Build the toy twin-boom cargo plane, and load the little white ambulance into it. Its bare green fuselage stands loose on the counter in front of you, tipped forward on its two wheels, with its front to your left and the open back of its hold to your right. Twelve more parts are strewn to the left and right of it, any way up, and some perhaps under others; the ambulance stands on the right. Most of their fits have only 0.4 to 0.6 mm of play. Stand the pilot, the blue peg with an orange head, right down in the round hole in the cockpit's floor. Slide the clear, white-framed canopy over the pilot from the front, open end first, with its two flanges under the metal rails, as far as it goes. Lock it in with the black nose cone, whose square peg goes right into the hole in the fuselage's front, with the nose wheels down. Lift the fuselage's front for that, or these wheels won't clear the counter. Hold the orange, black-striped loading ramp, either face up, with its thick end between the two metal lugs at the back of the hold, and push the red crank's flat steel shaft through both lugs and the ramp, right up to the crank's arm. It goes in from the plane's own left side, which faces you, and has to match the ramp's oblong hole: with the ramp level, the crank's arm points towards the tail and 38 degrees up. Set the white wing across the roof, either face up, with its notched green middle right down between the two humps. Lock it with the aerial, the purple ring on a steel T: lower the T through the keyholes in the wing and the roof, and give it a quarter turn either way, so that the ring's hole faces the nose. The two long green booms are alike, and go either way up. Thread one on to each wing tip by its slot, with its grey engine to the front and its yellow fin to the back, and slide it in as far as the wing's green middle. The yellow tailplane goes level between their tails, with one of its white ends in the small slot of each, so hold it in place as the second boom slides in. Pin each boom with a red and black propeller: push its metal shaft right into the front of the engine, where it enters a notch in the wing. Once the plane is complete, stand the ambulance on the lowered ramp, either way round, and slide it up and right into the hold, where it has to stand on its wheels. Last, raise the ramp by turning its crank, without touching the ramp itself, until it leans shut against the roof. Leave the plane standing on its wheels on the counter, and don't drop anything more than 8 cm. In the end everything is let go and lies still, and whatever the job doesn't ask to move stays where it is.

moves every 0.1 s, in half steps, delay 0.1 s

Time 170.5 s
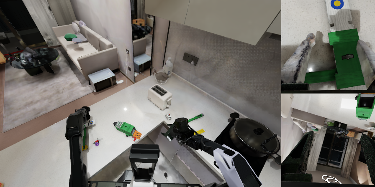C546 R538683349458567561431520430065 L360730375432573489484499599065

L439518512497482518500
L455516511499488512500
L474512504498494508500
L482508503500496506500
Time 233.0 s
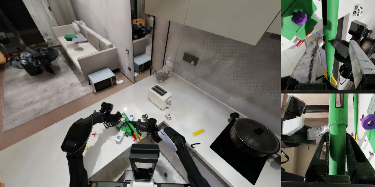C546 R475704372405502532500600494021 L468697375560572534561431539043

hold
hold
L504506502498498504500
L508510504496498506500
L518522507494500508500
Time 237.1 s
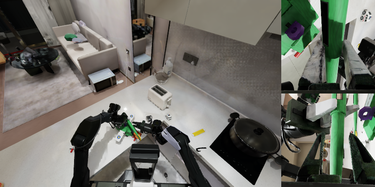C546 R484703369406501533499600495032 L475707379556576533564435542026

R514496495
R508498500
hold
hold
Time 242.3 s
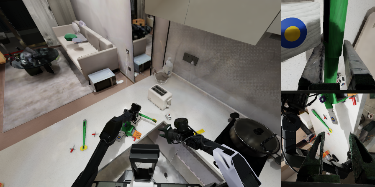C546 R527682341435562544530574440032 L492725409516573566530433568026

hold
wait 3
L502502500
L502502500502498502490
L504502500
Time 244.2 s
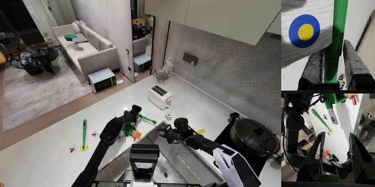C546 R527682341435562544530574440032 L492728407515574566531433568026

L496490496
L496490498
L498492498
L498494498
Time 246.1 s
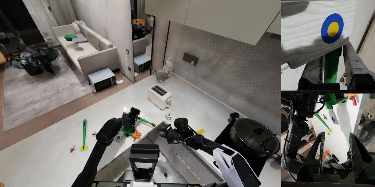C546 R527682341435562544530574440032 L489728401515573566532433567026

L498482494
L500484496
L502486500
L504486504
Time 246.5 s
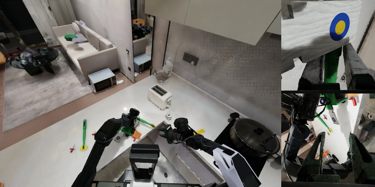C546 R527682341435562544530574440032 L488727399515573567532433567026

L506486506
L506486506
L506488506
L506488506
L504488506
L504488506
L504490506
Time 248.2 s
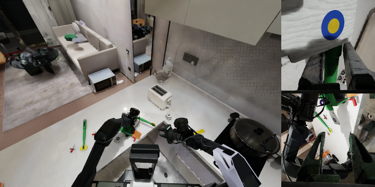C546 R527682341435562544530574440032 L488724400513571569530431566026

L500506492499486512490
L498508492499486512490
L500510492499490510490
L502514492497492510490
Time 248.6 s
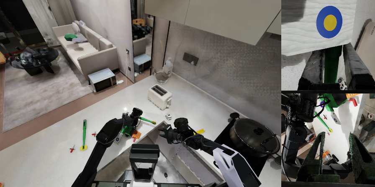C546 R527682341435562544530574440032 L487722400501570571527431567026

L502514492496496506490
L502516492496500504490
L500516492
L500516492
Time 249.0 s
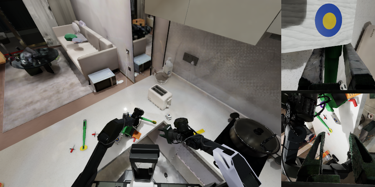C546 R527682341435562544530574440032 L488722400498570572526431568026

L500516492
L500514492
L498512494
L498508496
L498504498
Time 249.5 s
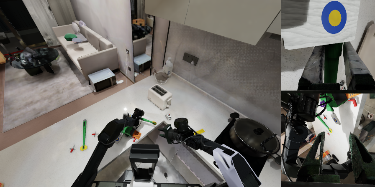C546 R527682341435562544530574440032 L488724399498571571527433569026

hold
hold
hold
L498500500500500500531
L498500500500500500531
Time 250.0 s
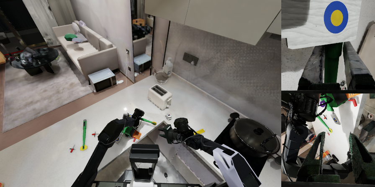C546 R527682341435562544530574440032 L488724399497571570527433569029

L500498502500500500523
L500498502500500500505
hold
L500506498
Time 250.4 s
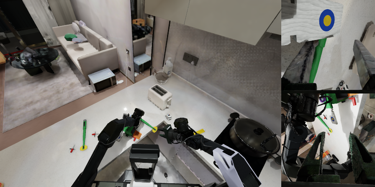C546 R527682341435562544530574440032 L488723399497570571527432568055

L500504498
L500504494
L499504490
L501492482498504502500
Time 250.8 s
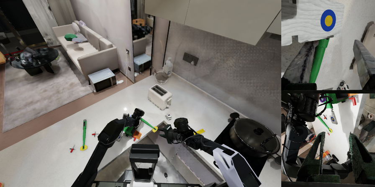C546 R527682341435562544530574440032 L488724398497571570527433569055

L501476478500506504500
L499454486499520512500
L496444496495532520500
L492446508494544526500
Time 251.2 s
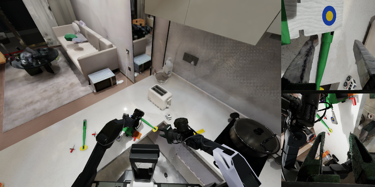C546 R527682341435562544530574440032 L488720395499572569540437567055

L487450517494552532500
L481464519494554534500
L483472519496556532500
L483484519498556530500
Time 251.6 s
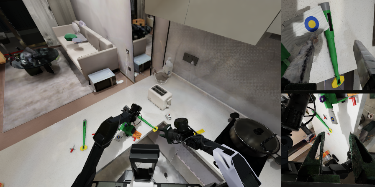C546 R527682341435562544530574440032 L486712397507577564576454546055

L483490519498556530500
L483502517500558530500
L485512519502558528500
L483526517502558528500
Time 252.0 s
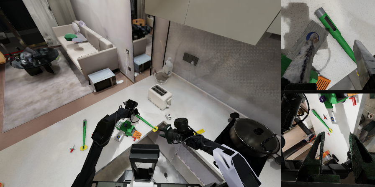C546 R527682341435562544530574440032 L485709399517579558596474508055

L483534517504558528500
L483540517506554526500
L483546515505552524500
L487538511505536516500
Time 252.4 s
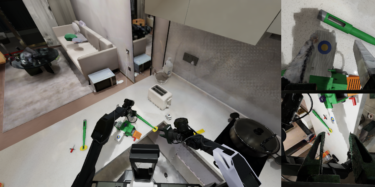C546 R527682341435562544530574440032 L482715402525581553594494465055

L488532507500520508500
L494518502500510504500
L496510502
L498504502
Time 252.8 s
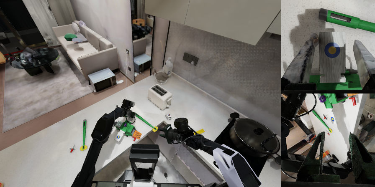C546 R527682341435562544530574440032 L481719403527582550588500453055

L498502502
hold
L498504502
L498504500
L498504502
L498502502
hold
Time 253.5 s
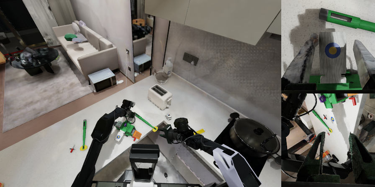C546 R527682341435562544530574440032 L481720403527582550588500453055

hold
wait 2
L504500506
L507502512
L513508521504500500500
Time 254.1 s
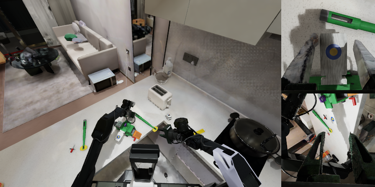C546 R527682341435562544530574440032 L481720404527582550588500453055

L520514529
L520524529
L518530527502500502500
L509528514
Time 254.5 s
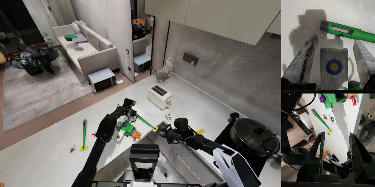C546 R527682341435562544530574440032 L484722409527581552588501453055

L504522502
L495512488
L489502481
L486492475
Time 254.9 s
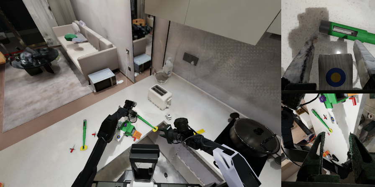C546 R527682341435562544530574440032 L484728409527581552588501453055

L488490473
L488492471
L488496471
L486494471
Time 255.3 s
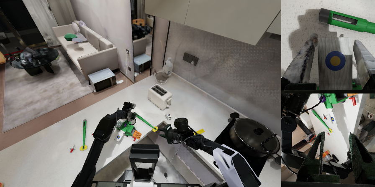C546 R527682341435562544530574440032 L481727404527581552588501453055

L488494473
L488494473
L488494473
L486494471
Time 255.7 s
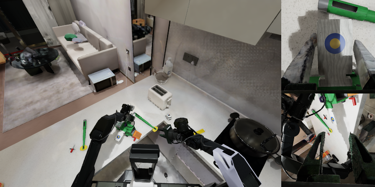C546 R527682341435562544530574440032 L479727399527581552588501453055

L486494471
L488494473
L488494475
L491494481
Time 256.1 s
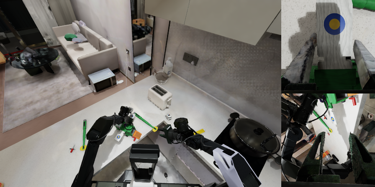C546 R527682341435562544530574440032 L476728394527581552588501453055

L493494486
L498494494
L498496496
L500496498
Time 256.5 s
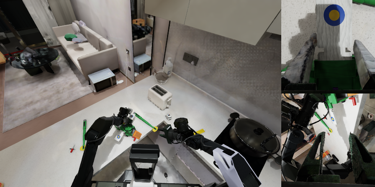C546 R527682341435562544530574440032 L476727392527581552588501453055

L500496498
L500496498
L500496498
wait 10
L498496500
L498492500
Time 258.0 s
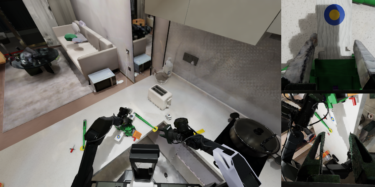C546 R527682341435562544530574440032 L475727392527581552588501453055

L498476494
L495462488
L502444500
L507438512
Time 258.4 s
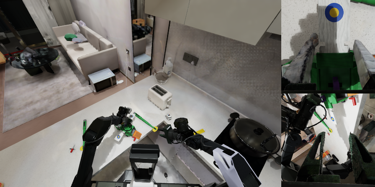C546 R527682341435562544530574440032 L474722391526582551588502453055

L525454543
L538470564
L542506572500500500500
L540536566
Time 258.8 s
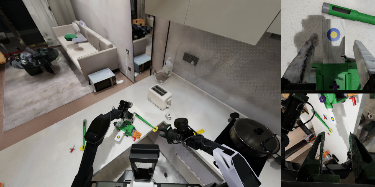C546 R527682341435562544530574440032 L478713399527581553588502453055

L529540546
L520534529
L511518511
L506506506
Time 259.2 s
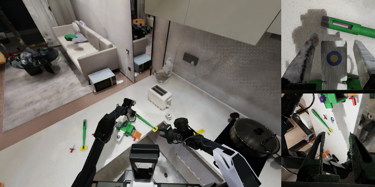C546 R527682341435562544530574440032 L482719407526582552588502453055

L504504500
L504502500
L504502500
L502504500
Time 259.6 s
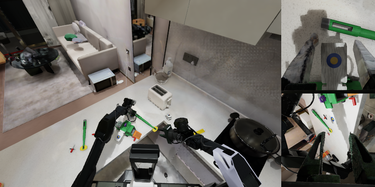C546 R527682341435562544530574440032 L483718407526581552588502453055

L502506500
L502504500
hold
hold
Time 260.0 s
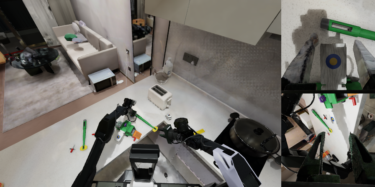C546 R527682341435562544530574440032 L483719407526581552588502453055

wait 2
L500504504
L500510506
L505524514500502498500
L507536520
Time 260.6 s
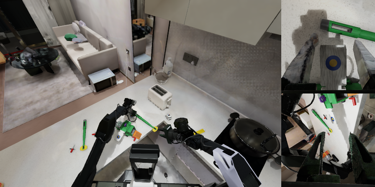C546 R527682341435562544530574440032 L484720408527581552588502453055

L505538518
L501538510
L494524498
L487512489
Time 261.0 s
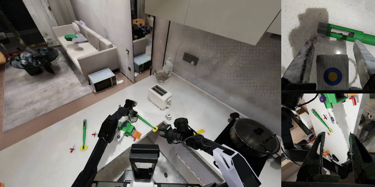C546 R527682341435562544530574440032 L485726410527581552588501452055

L483504477
L481490477
L480490475
L480494473
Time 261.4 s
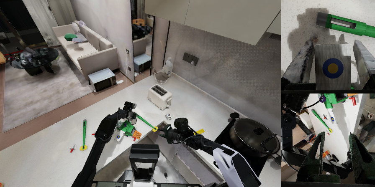C546 R527682341435562544530574440032 L483728406527581551588501452055

L480496473
L480496473
L480494475
L480494473
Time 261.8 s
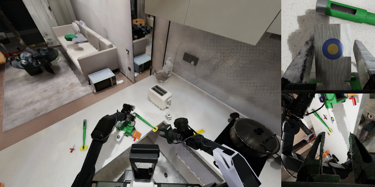C546 R527682341435562544530574440032 L480728400527581551588501452055

L480494473
L480494473
L480494475
L483496477
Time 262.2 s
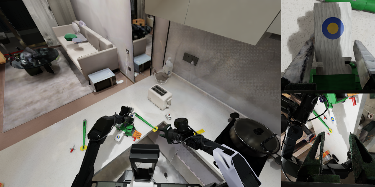C546 R527682341435562544530574440032 L477728395527581551588501452055

L485496483
L489494489
L492496492
L492500494
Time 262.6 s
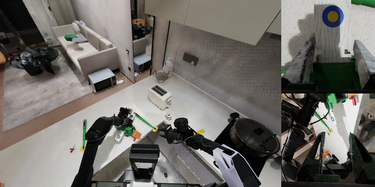C546 R527682341435562544530574440032 L476728392528581552588501452055

L494502496
L494502498
L494502498
L494502496
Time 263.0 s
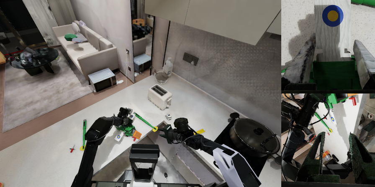C546 R527682341435562544530574440032 L476727392528580553588501452055

L494502498
L494502498
L496504498
L496502498
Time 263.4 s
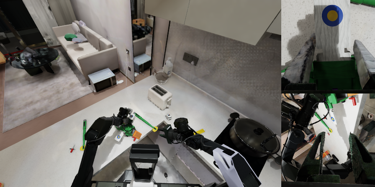C546 R527682341435562544530574440032 L476727392528580552588501452055

L496502498
L496502498
L498502498
L498502498
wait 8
L498498500
L498494502
L498476494
L497460488
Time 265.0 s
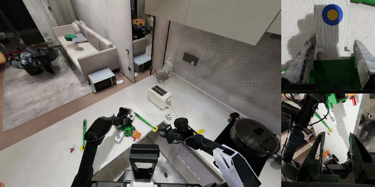C546 R527682341435562544530574440032 L475727392528581552588501452055

L500442498
L509430514
L529438546506500496500
L544448573508500496500
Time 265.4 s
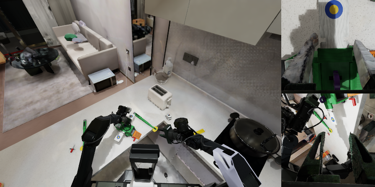C546 R527682341435562544530574440032 L473720390525584548588501452056

L551482583508500496500
L551516577506500496500
L541522556
L532516538504500496500
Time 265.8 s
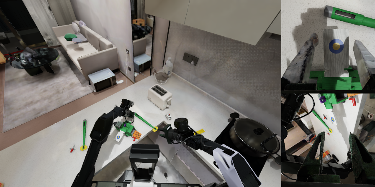C546 R527682341435562544530574440032 L479718403524583550588502453056

L523498521506502496500
L521486515508502496500
L518484507506502496500
L518484507506502494500
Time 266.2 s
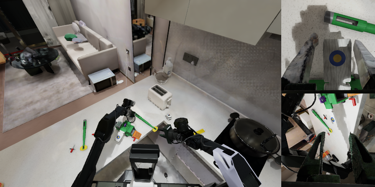C546 R527682341435562544530574440032 L480721406524583550589503454056

L516486507506502494500
L516488507506502496500
L514490503
L512492501
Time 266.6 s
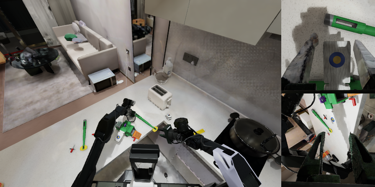C546 R527682341435562544530574440032 L481720407524582551589503454056

L508498500
hold
hold
hold
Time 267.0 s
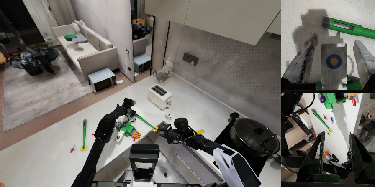C546 R527682341435562544530574440032 L482719407525582552588502453056

hold
L502504504
L502510508502500498500
L505524514
L505534516500500498500
